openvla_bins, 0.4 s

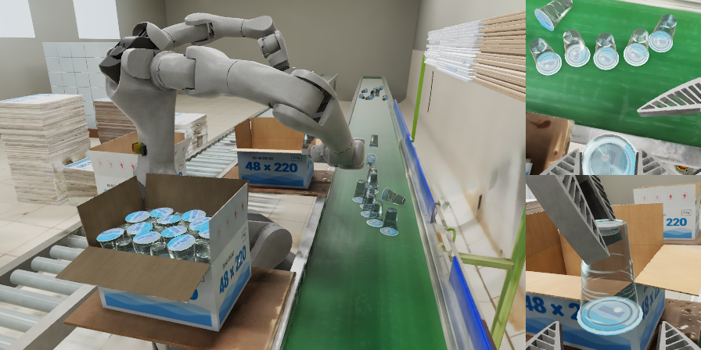R 185 -84 1315, -17 -7 98, 99 0 17, 70. L 170 -163 1346, 40 87 27, -10 34 -94, 38. Camera 646, 0 -94 -34

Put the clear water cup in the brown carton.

195 177 93 103 145 128 150 104 91 207 126 102 116 53
